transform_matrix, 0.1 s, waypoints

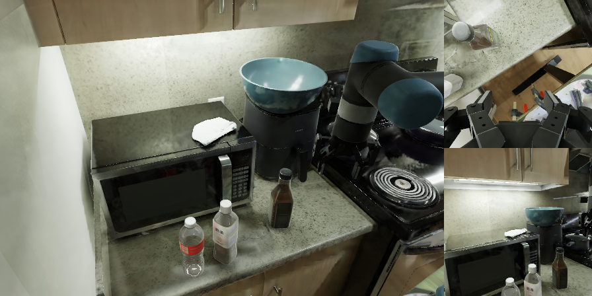R 336 -4 311, 3 -1 -100, -65 -76 -2, 70. Camera -12 520 748, 73 -41 -55, -49 -87 0
matrix: 0.763 -0.645 0.035 0.336 -0.645 -0.764 -0.006 -0.004 0.031 -0.018 -0.999 0.311; gripper: 0.070

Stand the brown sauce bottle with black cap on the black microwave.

matrix: 0.871 -0.380 0.313 0.363 -0.398 -0.917 -0.006 -0.011 0.289 -0.119 -0.950 0.303; gripper: 0.066
